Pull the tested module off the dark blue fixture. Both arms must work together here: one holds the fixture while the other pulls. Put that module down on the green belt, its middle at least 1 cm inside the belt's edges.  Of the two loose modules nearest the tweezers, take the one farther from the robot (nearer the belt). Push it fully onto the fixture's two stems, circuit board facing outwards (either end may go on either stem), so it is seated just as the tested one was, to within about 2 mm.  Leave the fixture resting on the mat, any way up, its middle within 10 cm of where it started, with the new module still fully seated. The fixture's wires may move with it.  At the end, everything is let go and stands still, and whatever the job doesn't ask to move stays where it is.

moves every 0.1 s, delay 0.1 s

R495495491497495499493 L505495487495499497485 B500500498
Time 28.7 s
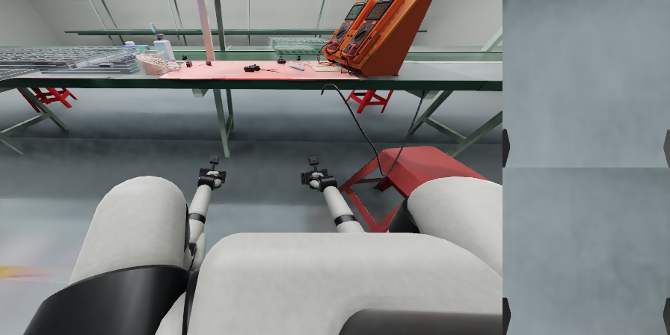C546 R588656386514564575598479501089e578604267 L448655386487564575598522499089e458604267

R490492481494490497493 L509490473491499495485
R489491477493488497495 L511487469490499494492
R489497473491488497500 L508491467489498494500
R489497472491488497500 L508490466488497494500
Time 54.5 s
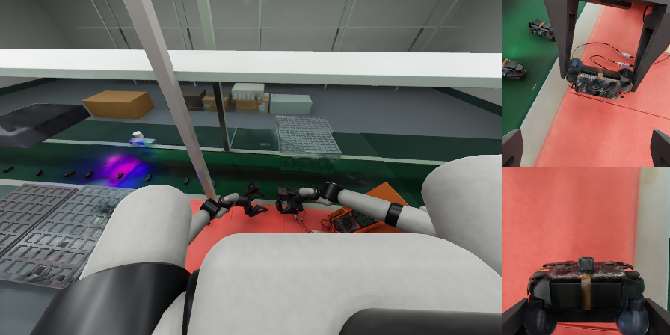C546 R538659335441581502499497600063e611573271 L520649336592539511515493401073e438597253

R498497499498500506490 L509500500502505498500
R495494499499499507490 L509500499502506498500
R496494500499499506490 L510499499502506498500
R495495499499499506490 L509498500502505499500
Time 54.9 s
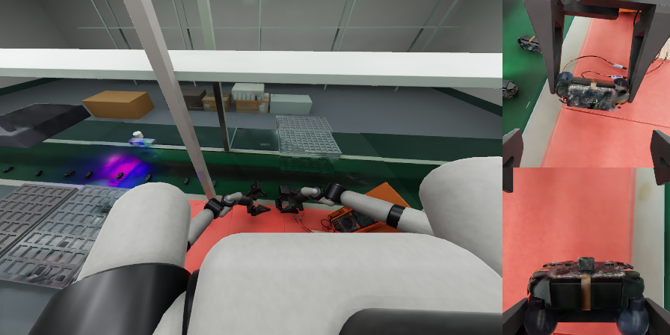C546 R537657336435576501499498600063e611574270 L524649336593535507508496400073e441598256

R496495499499500506490 L508499500502505499500
R495495500499500506490 L508499499502505499500
R494495499498499506490 L508500499501505499500
R496497499498500504490 L505499499501504499500
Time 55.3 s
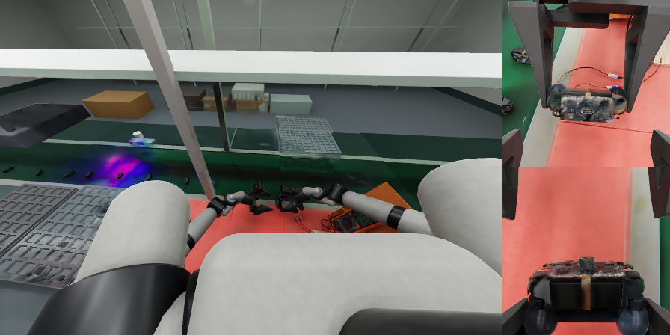C546 R537656336430571501499498600063e611575269 L527649336594533502503499400073e444599258

R496497498 L502499500
R495497498
R496497498
R496497499
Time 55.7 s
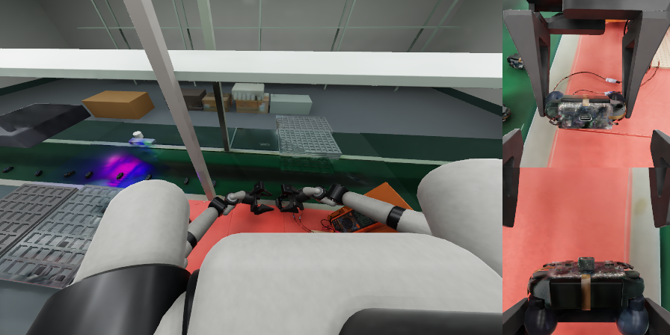C546 R537656336429570500499499600063e611575269 L528648336595531501501499400073e445600259

R497498499
R498498499
R499498499
R499499499
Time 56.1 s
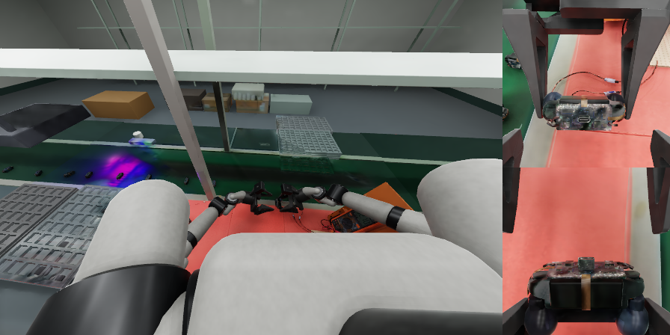C546 R536656336428570500499499600063e611575269 L528649336595532500500499400073e445600259

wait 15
L505501500
L509502500
L511502500501500500500
L510501500
L506500502
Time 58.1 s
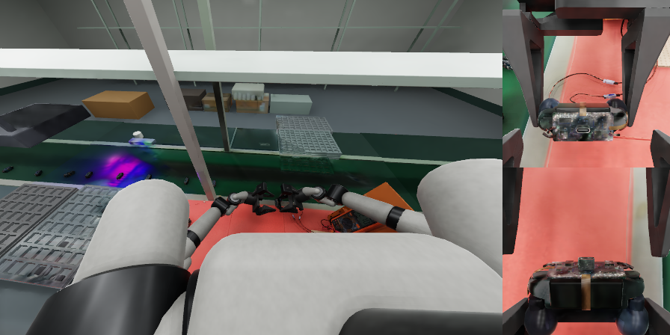C546 R536656336428570500499499600063e611575269 L530650335595533499499500400073e447601260

L506500502
L507500502
L509500501
L506500501
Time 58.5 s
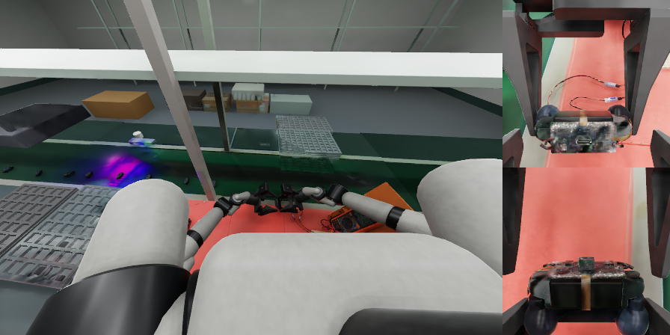C546 R536656336428570500499499600063e611575269 L533651335595533499499500400073e448601260

L503499502
L501499502
L501498502
L501498501
hold
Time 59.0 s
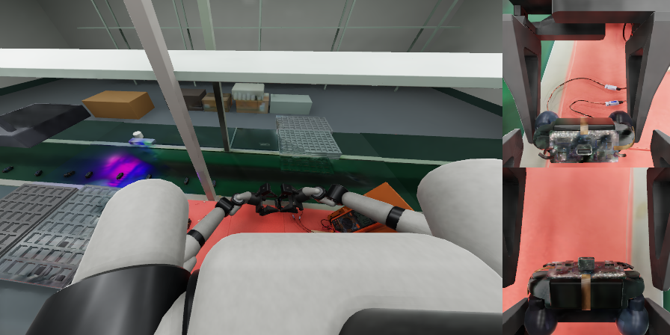C546 R536656336428569500499499600063e611575269 L534651336595532499499500400073e449602261

hold
hold
hold
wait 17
L500499500501500500460
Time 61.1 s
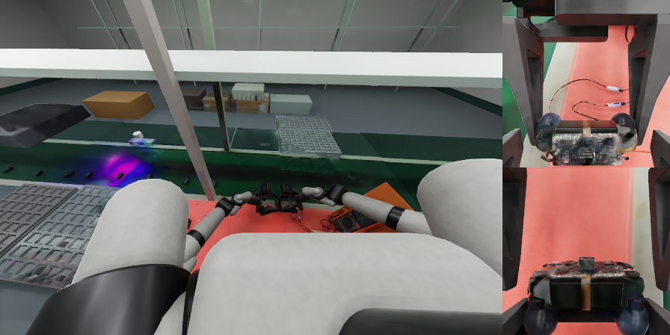C546 R536656336428569500499499600063e611575269 L534651336595532500500500400073e449602261

L500499500501500500460
L500499500500500500460
L499499500500500500460
L499499500500500500460
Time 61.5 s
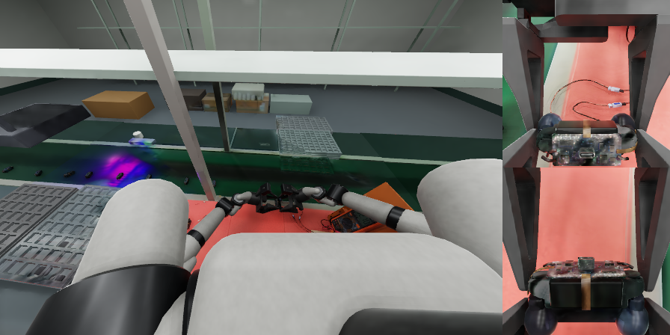C546 R536656336428569500499499600063e611575269 L534651336595532500500501400055e449602261

L500499500500500500460
L495495500
L490492500
L481487500
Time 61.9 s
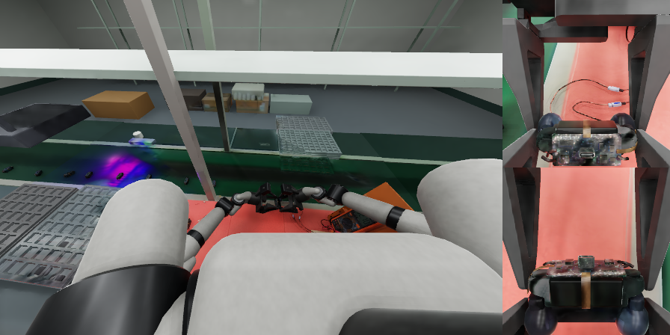C546 R536656336428569500499499600063e611575269 L533650336595533500500501400055e448601260

L475484501500499501490
L471489505498496505490
L471497507496494508490
L476505513495491511490
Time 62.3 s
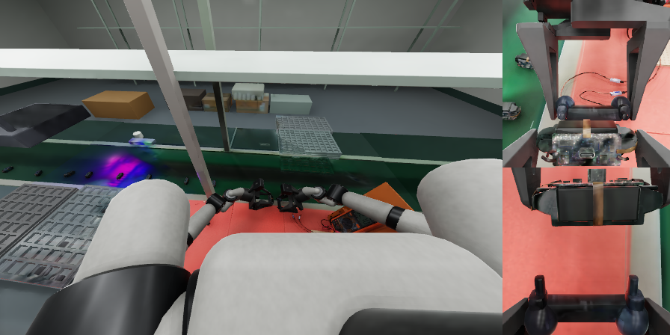C546 R536656336428569500499499600063e611575269 L524645337593536503503500400055e441598259

L481509517494488513490
L484510519494488513490
L485508520495489513490
L484510520495488514490
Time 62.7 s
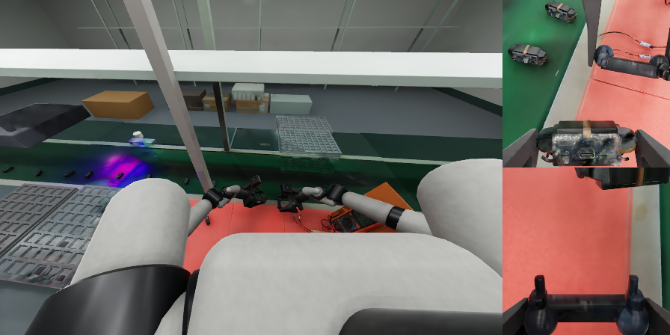C546 R536656336428569500499499600063e611575269 L516650343584552513519493402055e438595259

L486508520496488514490
L487508520496489513490
L487507521495489513490
L486508522495488514490
